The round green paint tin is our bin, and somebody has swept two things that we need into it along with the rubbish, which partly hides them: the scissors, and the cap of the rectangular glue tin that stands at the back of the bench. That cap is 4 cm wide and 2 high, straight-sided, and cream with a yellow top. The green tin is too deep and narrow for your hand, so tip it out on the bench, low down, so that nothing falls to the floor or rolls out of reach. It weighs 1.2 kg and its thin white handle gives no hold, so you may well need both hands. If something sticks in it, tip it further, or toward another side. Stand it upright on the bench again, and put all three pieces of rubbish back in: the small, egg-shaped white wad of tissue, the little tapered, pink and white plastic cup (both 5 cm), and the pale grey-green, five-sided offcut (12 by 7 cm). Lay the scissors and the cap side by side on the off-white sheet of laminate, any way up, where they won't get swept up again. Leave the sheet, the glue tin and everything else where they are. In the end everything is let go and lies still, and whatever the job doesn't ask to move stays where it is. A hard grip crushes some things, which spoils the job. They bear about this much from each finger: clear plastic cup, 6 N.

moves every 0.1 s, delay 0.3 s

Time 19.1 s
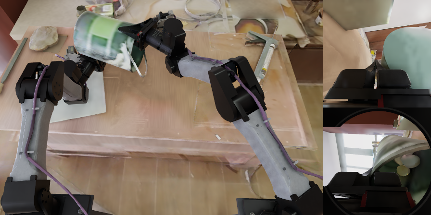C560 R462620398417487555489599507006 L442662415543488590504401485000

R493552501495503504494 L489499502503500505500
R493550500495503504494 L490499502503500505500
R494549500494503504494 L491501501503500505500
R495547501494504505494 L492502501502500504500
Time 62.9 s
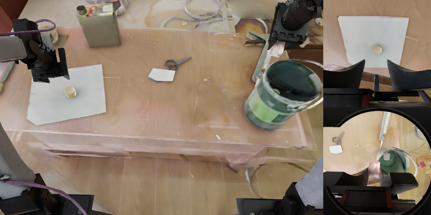C560 R587614367515588545596498471032 L399659376490587548598500522072

R510543483499493501500
R502551486498494501500
R501553487498496501500
R502552487498497501500
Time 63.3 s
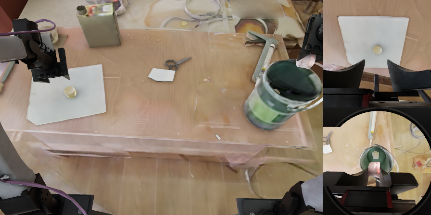C560 R604619359516587547596498471032 L399659376490587548598500522072

R502550488498498501500
R502550487497498501500
R502542486496498501500
R502534485495498501500
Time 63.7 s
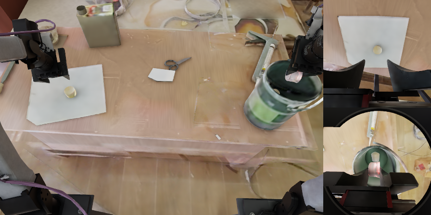C560 R604635358515586549596498474032 L399659376490587548598500522072

R502521488496499501500
R503514489497499501500
R503511489497499501510
R503510489498499501510
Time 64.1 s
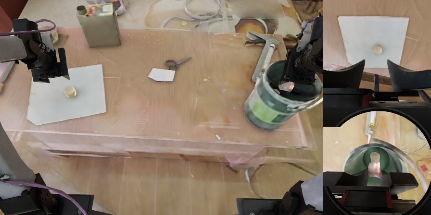C560 R604645358515587548597498474032 L399659376490587548598500522072

R503510489498499501507
R503510489
R502507491
R501502496
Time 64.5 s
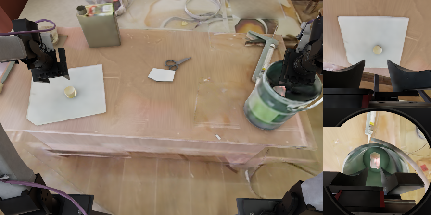C560 R604646357515587547597498474041 L399659376490587548598500522072

hold
hold
hold
hold
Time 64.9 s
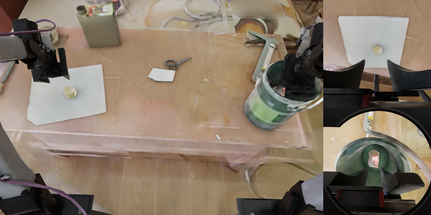C560 R604648355513588545597498475041 L399659376490587548598500522072

R501498500
R500498501
R500498500
R500498500
R500498500
R500497501
R500497501
R500497501
R500498501
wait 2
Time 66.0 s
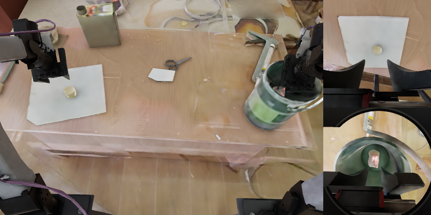C560 R604648355513588546597499475041 L399659376490587548598500522072

hold
R500490501500500500508
R500481501500500500508
R500456503
R501432510504499499500
R488430521508495499500
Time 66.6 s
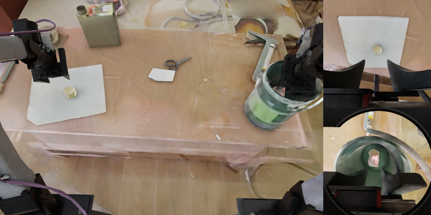C560 R604648353513589544597499475046 L399659376490587548598500522072

R473440528511491500500
R448467531510484503512
R428487533508478505512
R419494536509476506519
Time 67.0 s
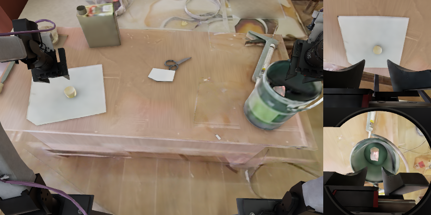C560 R603631354513588545597499476048 L399659376490587548598500522072

R418496538509475507513
R419505537507475507522
R420512535506474507515
R421521533507473506509
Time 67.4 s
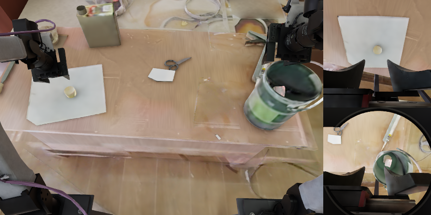C560 R582624365499582557600503497068 L399659376490587548598500522072

R423527531507472506500
R425537527507471506500
R427545526507470506500
R427551523507469506500
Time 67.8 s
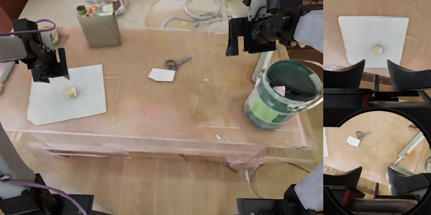C560 R558627377478575563597508524086 L399659376490587548598500522072

R427554521507468506500
R426553521508467506500
R426552520508466506500
R426551519509466506500
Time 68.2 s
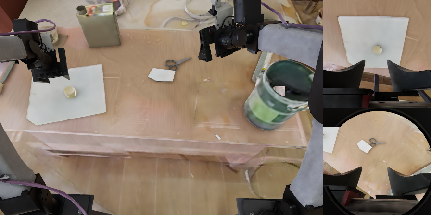C560 R537640387456566561585509552086 L399659376490587548598500522072

R425551519510466507500
R430548515509468506500
R436545512509470506500
R451535505506477505500
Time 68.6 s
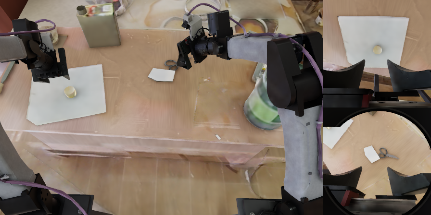C560 R517656397435557550565507576086 L399659376490587548598500522072

R463527500505482504500
R477517496502488503500
R484512495501492502500
R488512493499495501500
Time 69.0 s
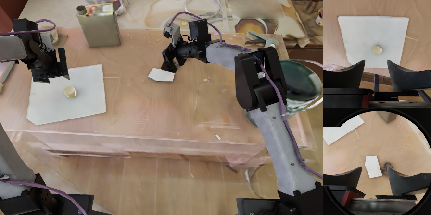C560 R500668404421550537543502590086 L399659376490587548598500522072

R490514492498496501500
R491517491498496500500
R491517491498496500500
R492515492498497500500
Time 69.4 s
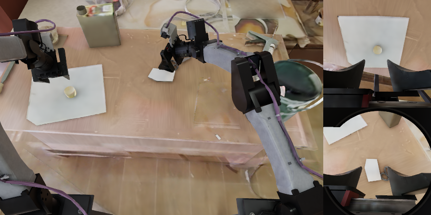C560 R498667405419547534538499592086 L399659376490587548598500522072

R494510494
R497503498
R500498501
R501497502
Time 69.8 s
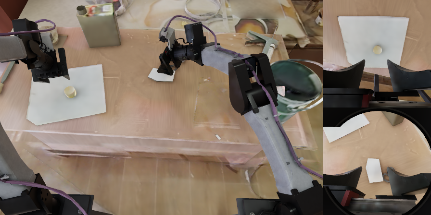C560 R496671403418548531536501593086 L399659376490587548598500522072

R501499501
R501499501
R501499501
R501499501
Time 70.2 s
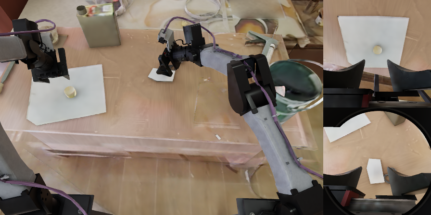C560 R495672402417547530535501594086 L399659376490587548598500522072

R501499501
R501499501
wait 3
R501506500500500499496
R502512498499500498500
R503527496499500496500
R505543494498501494500
R505548494498501495500
R504544496498501496500
R501532498
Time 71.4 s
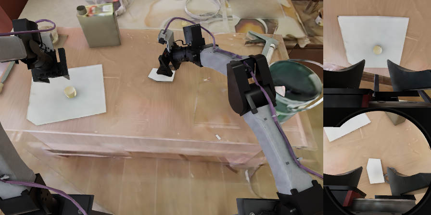C560 R495674402418548530534501594083 L399659376490587548598500522072

R499523501
R499514502
R500515500
R500514498
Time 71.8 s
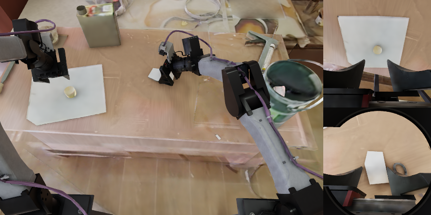C560 R497686400419552529535502594083 L399659376490587548598500522072

R500514497
R501514496
R501514496
R501514496499501498465
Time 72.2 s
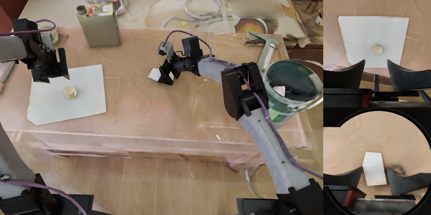C560 R496687402419551530535501594083 L399659376490587548598500522072

R501514496498501498465
R501514495498500498477
R501514495498500498477
R501513495498500498477
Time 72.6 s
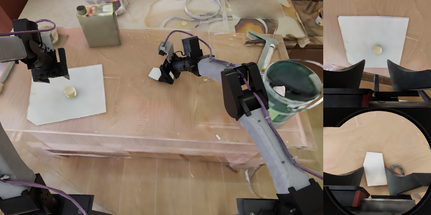C560 R496687402419550530535500594072 L399659376490587548598500522072

R501513495498501498490
R502513495498501498490
R502513495497501498490
R501513494497500498490
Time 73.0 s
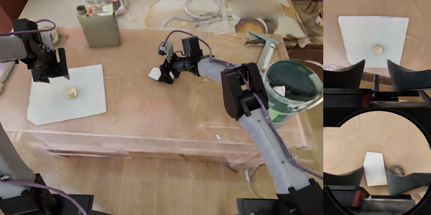C560 R496687402419550530535500594072 L399659376490587548598500522072

R501512494
R501512494
R501512494
R501512494
R498493499501500500490
R495473504504499502490
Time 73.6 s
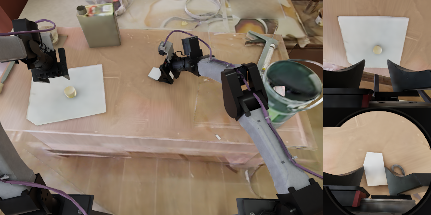C560 R496687402419550530535500594072 L399659376490587548598500522072

R496447505504500502490
R497420507504502502490
R512408503501510501490
R524398502500518500490
R538397500497527499490
R546402499495532498490
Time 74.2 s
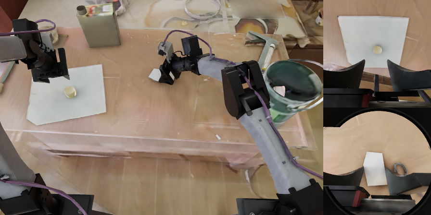C560 R497685399421554529536503593072 L399659376490587548598500522072

R554412496493536498490
R561421494491538497490
R565425493491540497490
R566423494492540496490
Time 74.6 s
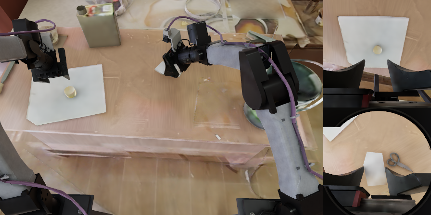C560 R506666393433563540556507583072 L399659376490587548598500522072

R564421493494540496490
R563419494495540496490
R563419493496540496490
R562418495498540496490
